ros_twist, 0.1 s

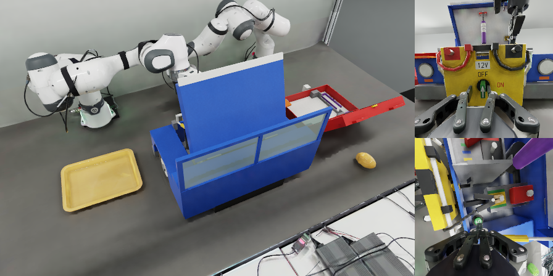R 434 -149 246, 26 1 -97, 95 -16 25, 0. L 278 -5 89, 100 4 1, 4 -100 0, 40. Camera 1335 -459 1077, -64 29 -71, 41 91 0

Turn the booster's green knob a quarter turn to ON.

right_twist: {linear: {x: 0.000, y: 0.000, z: 0.000}, angular: {x: 0.00, y: 0.00, z: 0.00}}
right_gripper: {position: 0.000}
left_twist: {linear: {x: 0.000, y: 0.000, z: 0.000}, angular: {x: -0.04, y: 0.00, z: 0.03}}
left_gripper: {position: 0.040}
